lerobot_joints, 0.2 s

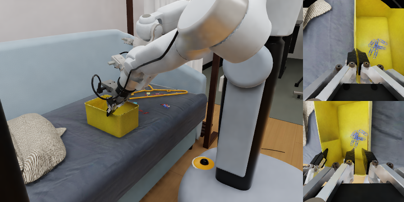R joints -3 85 -65 72 140 -6 53, 444 193 124, 16 34 -93, -7 -93 -35, 15. L joints 68 -44 -2 -99 -60 27 -27, 430 307 88, 59 -1 -81, -2 -100 0, 3. Camera -156 846 484, 53 -75 -40, -82 -58 0
{"right_j1.pos": -3.5, "right_j2.pos": 84.8, "right_j3.pos": -64.6, "right_j4.pos": 72.0, "right_j5.pos": 139.6, "right_j6.pos": -6.1, "right_j7.pos": 52.6, "right_grip.pos": 15, "left_j1.pos": 68.3, "left_j2.pos": -44.0, "left_j3.pos": -1.9, "left_j4.pos": -99.4, "left_j5.pos": -59.9, "left_j6.pos": 27.3, "left_j7.pos": -26.6, "left_grip.pos": 3}

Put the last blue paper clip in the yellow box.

{"right_j1.pos": -4.0, "right_j2.pos": 78.9, "right_j3.pos": -63.3, "right_j4.pos": 78.7, "right_j5.pos": 139.7, "right_j6.pos": -6.5, "right_j7.pos": 57.9, "right_grip.pos": 15, "left_j1.pos": 68.3, "left_j2.pos": -44.0, "left_j3.pos": -1.9, "left_j4.pos": -99.4, "left_j5.pos": -59.9, "left_j6.pos": 27.3, "left_j7.pos": -26.6, "left_grip.pos": 0}
